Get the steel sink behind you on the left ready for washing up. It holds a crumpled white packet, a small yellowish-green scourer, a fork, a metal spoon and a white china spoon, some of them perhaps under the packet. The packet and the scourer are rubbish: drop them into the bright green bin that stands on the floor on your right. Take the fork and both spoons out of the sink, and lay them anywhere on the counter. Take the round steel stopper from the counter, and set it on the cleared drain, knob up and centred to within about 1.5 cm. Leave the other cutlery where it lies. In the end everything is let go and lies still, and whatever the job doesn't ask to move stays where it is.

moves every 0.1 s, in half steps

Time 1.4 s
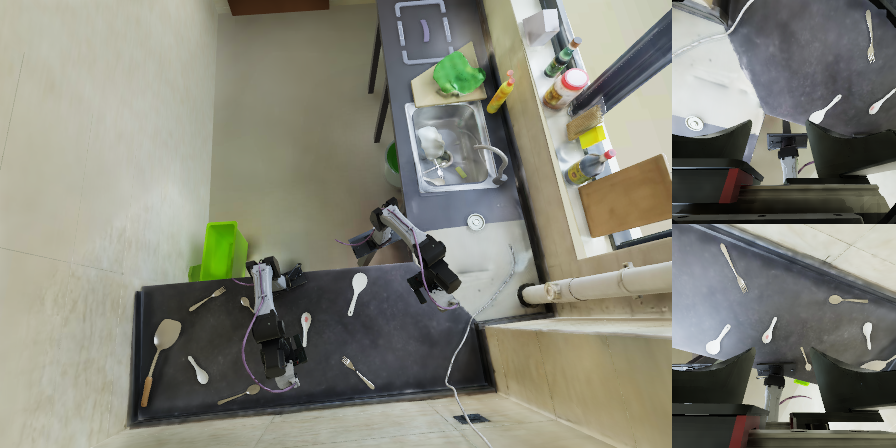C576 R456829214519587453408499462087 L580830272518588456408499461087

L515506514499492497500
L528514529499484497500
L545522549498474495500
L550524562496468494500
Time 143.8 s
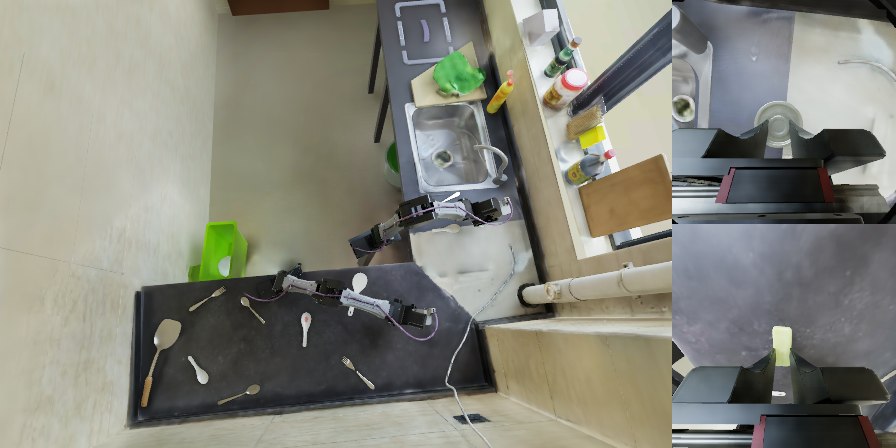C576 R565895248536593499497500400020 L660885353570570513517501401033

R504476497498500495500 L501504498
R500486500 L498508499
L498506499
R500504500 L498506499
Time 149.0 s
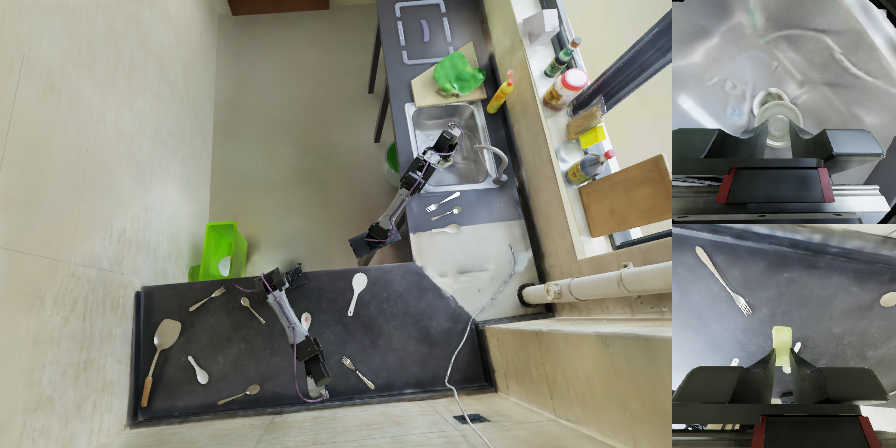C576 R476870203508591460402500481020 L638915449559563551574484434033

R430516502505516503500 L524552534506494523490
R433518505505514503500 L515554529507494521490
R427520509507514504500 L512554530506494521490
R410520507506518501500 L516562535506494521490
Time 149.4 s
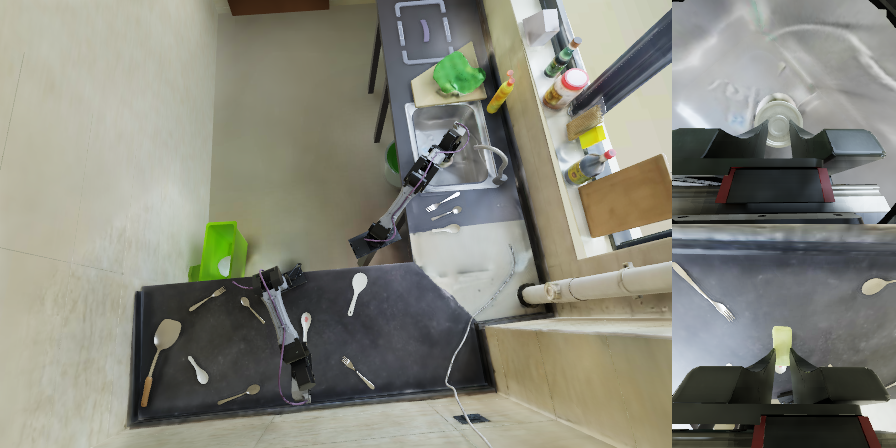C576 R464870201502591459400499493020 L642923454551567553577492436033

R434518508506512501500 L510554520505496518490
R438518512506510501500 L506552510504498515490
R442520514506508501500 L504544506504500511490
R438520517506510501500 L505540509505500509490
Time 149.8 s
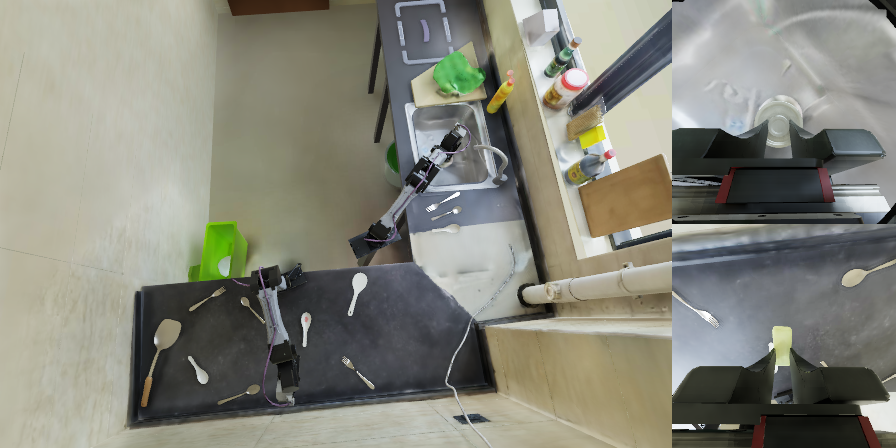C576 R453870200498591459400499502020 L643930456547569554578496438033

R446518516504508500500 L503540504504500511490
R466518515 L502532501503500508490
R472518515505502498500 L501522498503502508490
R477520515 L502514496502502505490
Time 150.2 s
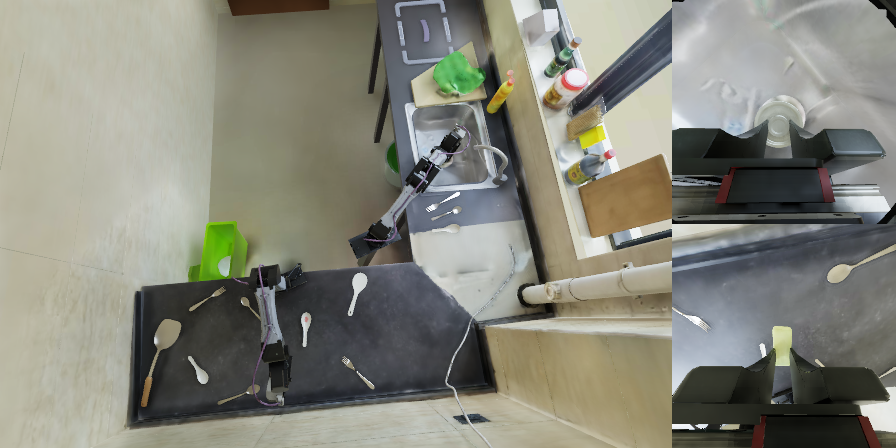C576 R446870200496591460400498507020 L643933457546570555578497438033

R477520515505502498500 L501510498502502505490
R480518515 L502512496502502505490
R482518514503502499500 L502512496502502505490
R481518515 L500512496
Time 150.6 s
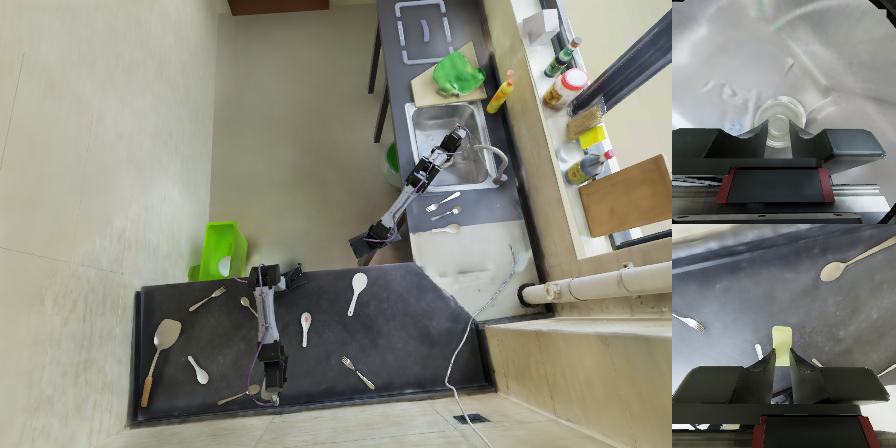C576 R442871201495591460400498509020 L643934457545570555578499438033

R481518515505502498500 L500510496
R484518514 L499506497
R491518514
R498518513
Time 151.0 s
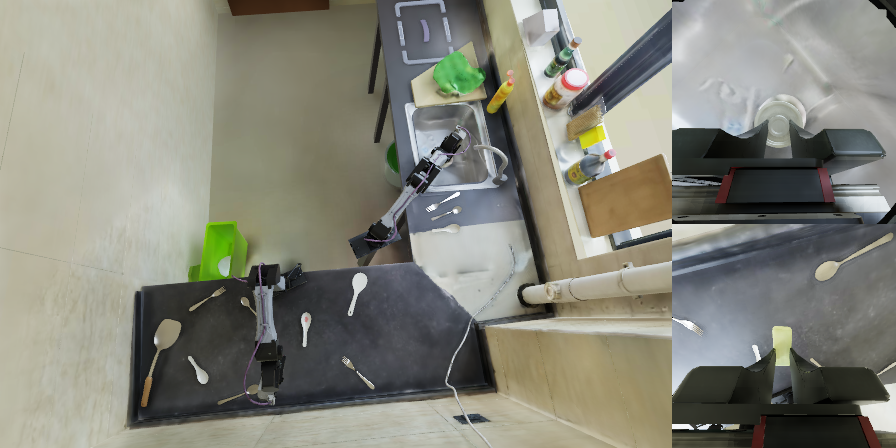C576 R440870201494591460401498511020 L643935457544571555578500437033

R500518513
R500518513
R499516511
R499510506
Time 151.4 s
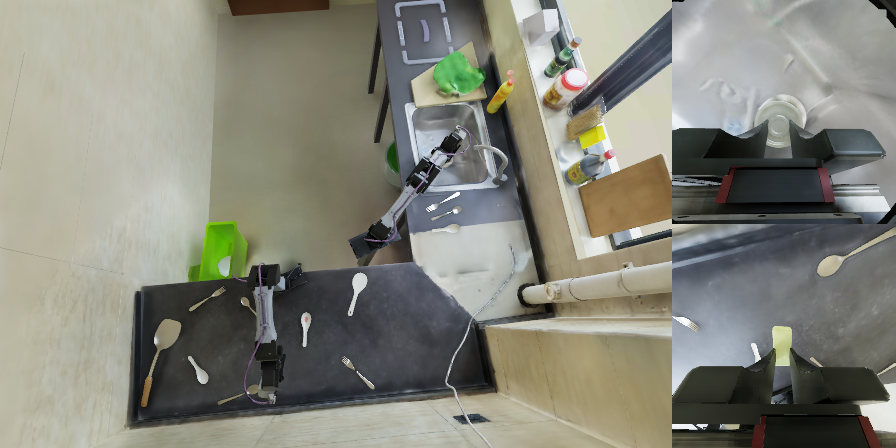C576 R440872202495592462401499510020 L643935457544571555578500437033

R499504502
hold
hold
hold
R471500506499508502500 L503516499
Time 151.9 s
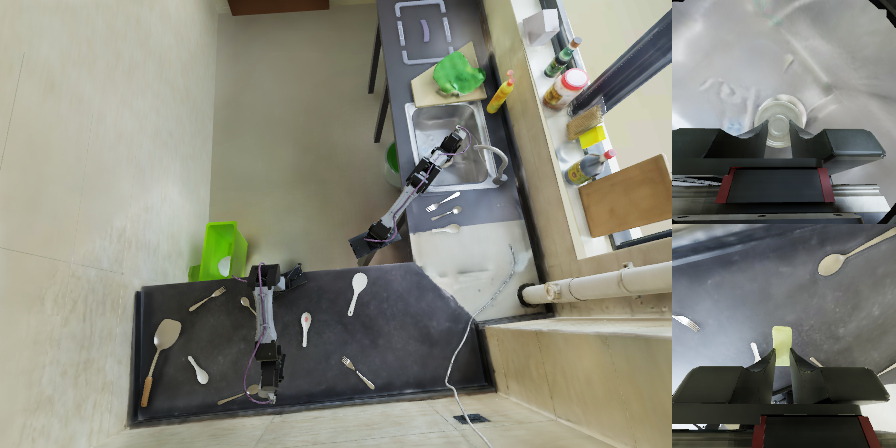C576 R440873202495592462401499510020 L643935457544571555578500437033

R442502510499516502500 L503534499
R420502514499522502500 L504542497
R416502517500522500500 L501544494
R419504520500520500500 L504534495
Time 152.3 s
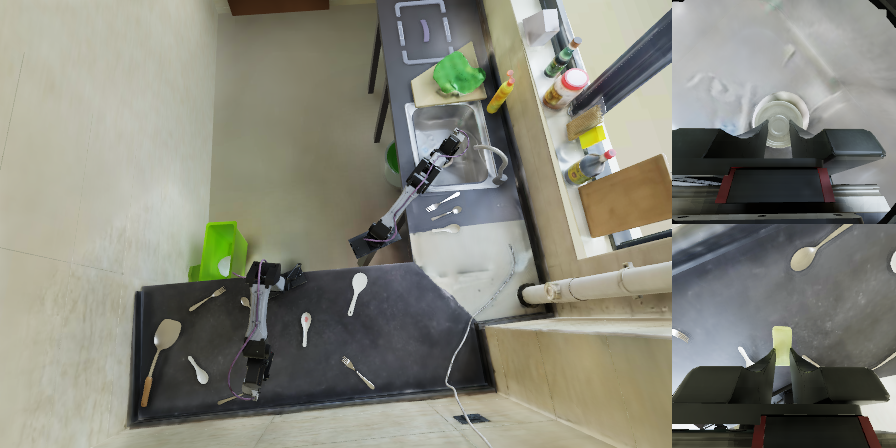C576 R426873205490592463403499524020 L643942456544572554578500437033

R446502516500512500500 L507516499
R448502519500510500500 L508506502
R442502523500512500500 L505502503
R426504528500518500500 L503504504
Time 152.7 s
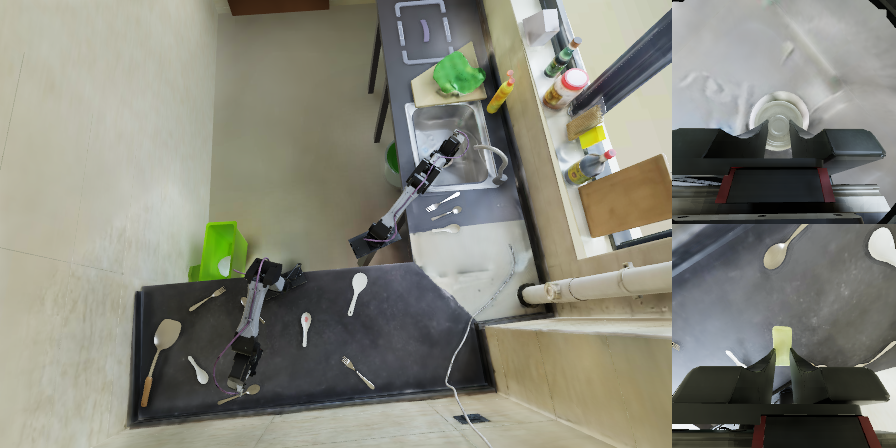C576 R415874209486592464406499533020 L644943456544571554577500437033

R445504522500512500500 L501506503
R447504526500512500500 L502510501
R442506532500514500500 L502510501
R430506539500518500500 L502510501
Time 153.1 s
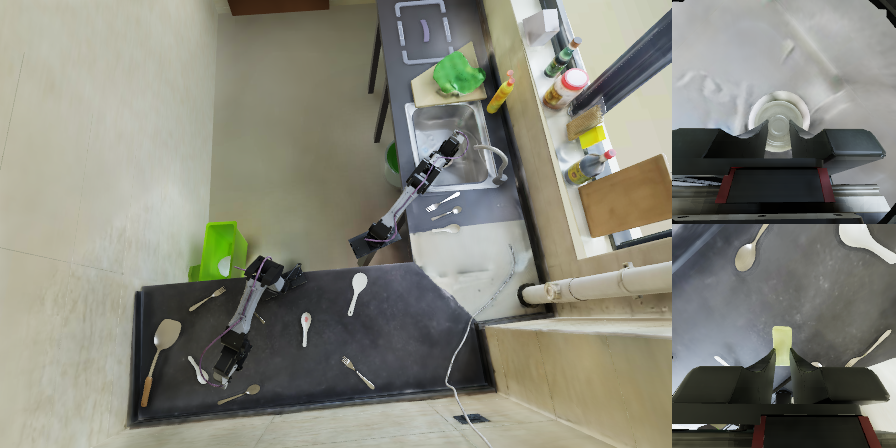C576 R404875214482592466410499543020 L644944456544571555577500437033

R448504528500512500500 L501506503
R452504530500512500500 L502506501
R447506536500512500500 L500506500
R437506547500518500500 L500506500
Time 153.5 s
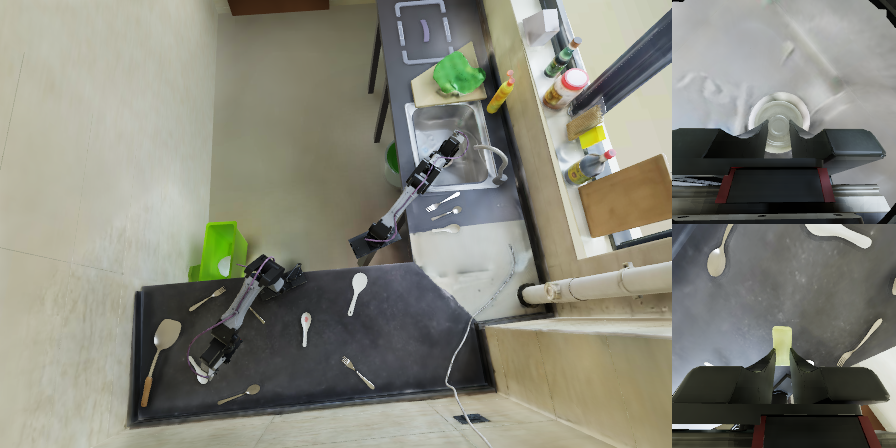C576 R393876221479592468415499553020 L644944456545571555577500437033

R452504534500512500500 L500506500
R456504536500512500500 L500506500500498500514
R452506543500512500500 L499506497500498500512
R442510554500516500500 L497506496500500500510
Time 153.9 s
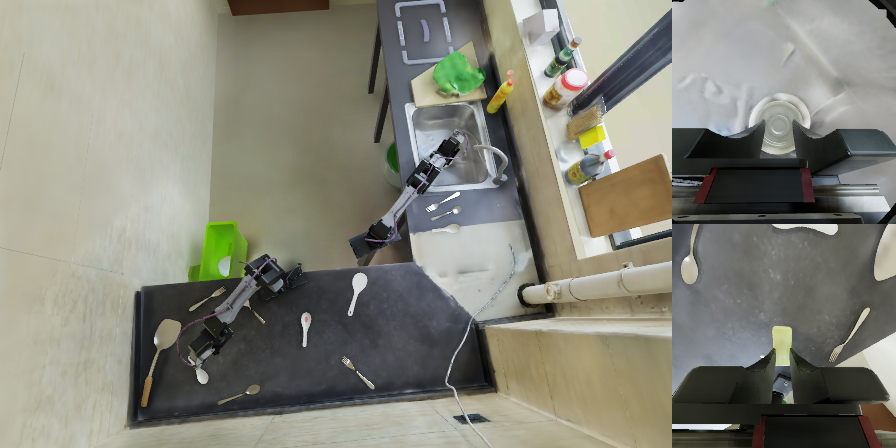C576 R384876229475592470421498561020 L644944457545570556578500437043

R458508540500512500500 L497506496
R460506541501510498500 L496508494
R458508549499512497500 L496508494
R449510560501516498500 L496508494
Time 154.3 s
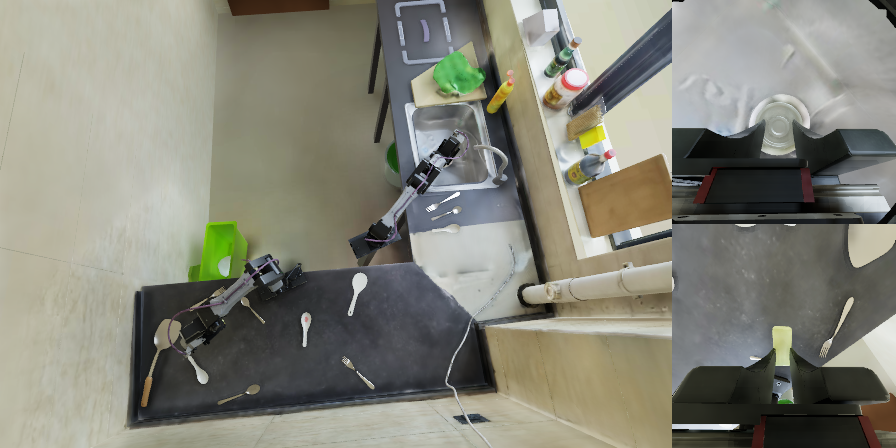C576 R375877238472592473428498569020 L644944457545570556578500437043

R461512543501512498500 L496508494
R466516543502510496500 L496504494
R464520551500512496500 L496498494
R457522566503516495500 L497492496
